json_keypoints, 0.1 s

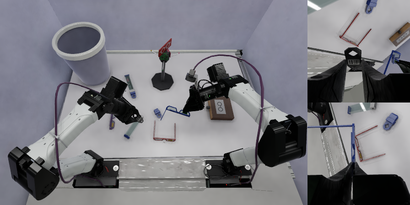R 227 -100 185, -5 87 -50, 76 -29 -58, 3. L 193 118 179, 27 -35 -90, 65 -61 44, 25. Camera -112 42 851, 49 0 -87, -1 -100 0
{"right": {"points": [233.1, -203.5, 244.6, 218.4, -96.3, 191.5, 235.9, -102.9, 178.3]}, "left": {"points": [160.0, 160.1, 286.1, 207.6, 104.2, 188.6, 178.1, 131.8, 168.8]}}

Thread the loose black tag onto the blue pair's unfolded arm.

{"right": {"points": [233.7, -206.7, 242.3, 227.5, -97.9, 190.9, 241.1, -105.1, 178.1]}, "left": {"points": [162.4, 140.0, 322.3, 215.2, 82.6, 230.6, 202.0, 92.3, 219.1]}}
